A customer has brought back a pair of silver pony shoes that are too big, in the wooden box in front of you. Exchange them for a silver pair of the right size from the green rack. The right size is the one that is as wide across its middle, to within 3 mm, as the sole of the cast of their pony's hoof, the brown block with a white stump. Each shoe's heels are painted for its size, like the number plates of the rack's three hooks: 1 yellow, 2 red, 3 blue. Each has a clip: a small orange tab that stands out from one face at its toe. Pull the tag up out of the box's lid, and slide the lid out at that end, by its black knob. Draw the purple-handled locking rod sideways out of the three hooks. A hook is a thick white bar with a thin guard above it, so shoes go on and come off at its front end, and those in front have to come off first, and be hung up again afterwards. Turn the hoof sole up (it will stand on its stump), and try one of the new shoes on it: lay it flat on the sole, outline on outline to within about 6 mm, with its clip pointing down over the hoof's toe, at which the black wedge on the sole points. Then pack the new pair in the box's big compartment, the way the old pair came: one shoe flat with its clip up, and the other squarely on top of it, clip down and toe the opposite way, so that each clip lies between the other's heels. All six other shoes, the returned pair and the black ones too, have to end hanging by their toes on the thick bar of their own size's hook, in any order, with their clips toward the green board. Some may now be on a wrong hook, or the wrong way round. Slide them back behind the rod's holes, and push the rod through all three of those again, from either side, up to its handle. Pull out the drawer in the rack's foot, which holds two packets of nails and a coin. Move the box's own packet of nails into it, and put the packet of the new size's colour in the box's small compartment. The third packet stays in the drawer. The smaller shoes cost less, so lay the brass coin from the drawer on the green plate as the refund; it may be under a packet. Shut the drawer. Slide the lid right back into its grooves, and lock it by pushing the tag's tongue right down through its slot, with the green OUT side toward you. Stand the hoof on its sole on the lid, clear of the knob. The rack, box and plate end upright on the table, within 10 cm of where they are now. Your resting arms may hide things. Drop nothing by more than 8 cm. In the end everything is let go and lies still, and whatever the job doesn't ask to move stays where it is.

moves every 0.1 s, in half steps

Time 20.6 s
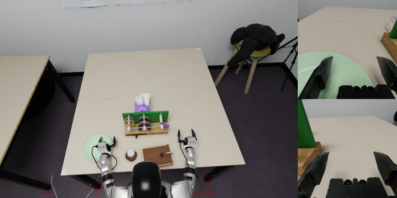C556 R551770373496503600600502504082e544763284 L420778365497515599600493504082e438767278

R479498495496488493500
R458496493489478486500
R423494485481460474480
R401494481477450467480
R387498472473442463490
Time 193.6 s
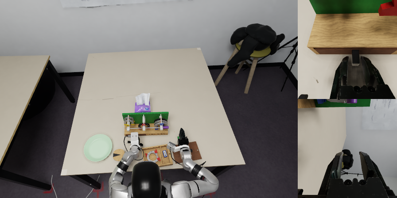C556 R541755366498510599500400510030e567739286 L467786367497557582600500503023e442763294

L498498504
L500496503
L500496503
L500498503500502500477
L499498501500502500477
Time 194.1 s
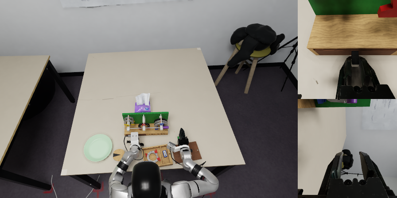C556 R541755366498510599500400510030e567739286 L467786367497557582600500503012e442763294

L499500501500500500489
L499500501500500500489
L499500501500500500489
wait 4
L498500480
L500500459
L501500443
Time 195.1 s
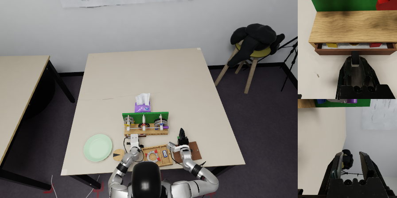C556 R541755366498510599500400510030e567739286 L468786363498556583600500503012e441764291

L500500439
L501498438
L500498436
L500498459
L499498482
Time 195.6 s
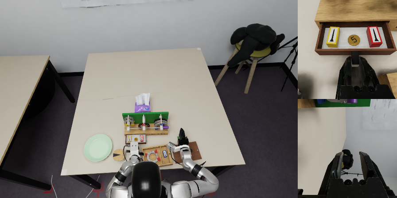C556 R541755366498510599500400510030e567739286 L468785352498557582600500503012e439767283

L499500496
hold
hold
hold
hold
hold
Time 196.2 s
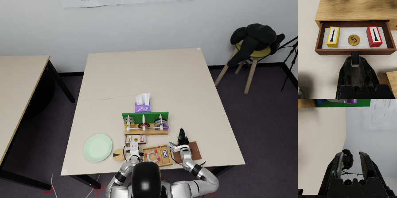C556 R541755366498510599500400510030e567739286 L468785351498557582600500503012e439767282

hold
hold
L500500500500500500517
L500500500500500500517
L500500500500500500512
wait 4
L499488479
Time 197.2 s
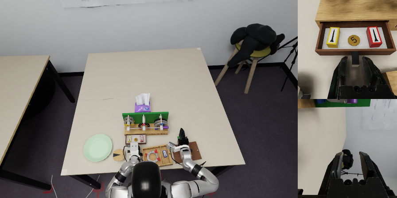C556 R541755366498510599500400510030e567739286 L468785351497556583600500503027e438766282

L500474459
L501466463503514514500
L501464477505530526500
L499472493506546538508
L504476496506556544508
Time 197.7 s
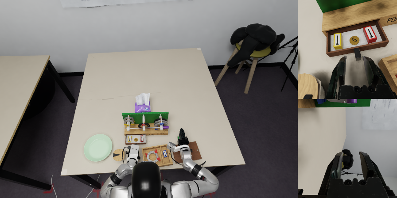C556 R541755366498510599500400510030e567739286 L466778346503553585597518485033e431762283

L506482500506560547500
L507486502505560548500
L504490507504558551500
L504492507503558552500
L500498511502558551500
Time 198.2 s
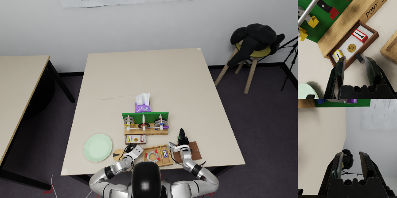C556 R541755366498510599500400510030e567739286 L467774348524554581566552446035e421747291

L498500513502556551500
L495502515502556551500
L495504515502556554500
L491506517502554557500
L491506517502554557500
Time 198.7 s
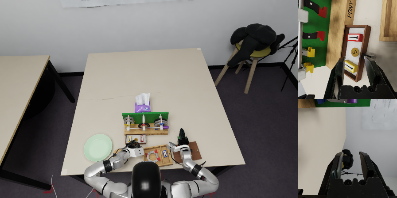C556 R541755366498510599500400510030e567739286 L468773351535565568511569428035e418733298

L488506517502554557500
L488504517502554557500
L490504518503552558500
L488504520503552558500
L490504521503552558500
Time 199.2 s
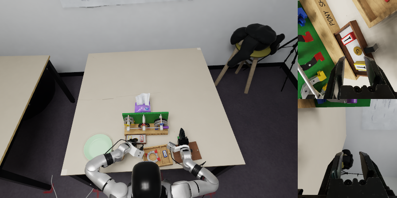C556 R541755366498510599500400510030e567739286 L468774353531579553452561437035e421725303

L488504522503552558500
L488504522504552560500
L487504521504552560500
L485504522504550560500
L487506521503550558500
